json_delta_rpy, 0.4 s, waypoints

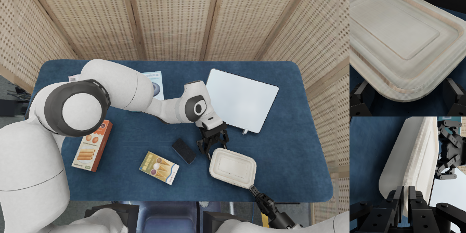R 180 -322 53, 78 54 -31, 25 18 95, 6. L 322 -182 27, -68 -41 -62, -51 86 0, 69. Camera 145 -5 847, 38 2 -93, 8 -100 1

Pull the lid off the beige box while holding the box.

{"right": {"position": {"x": 10.6, "y": 10.2, "z": 0.0}, "rotation": {"roll": 0.3, "pitch": 0.0, "yaw": 0.5}, "grip": 0.00}, "left": {"position": {"x": -6.2, "y": -8.6, "z": -1.6}, "rotation": {"roll": -0.1, "pitch": 0.3, "yaw": 0.3}}}
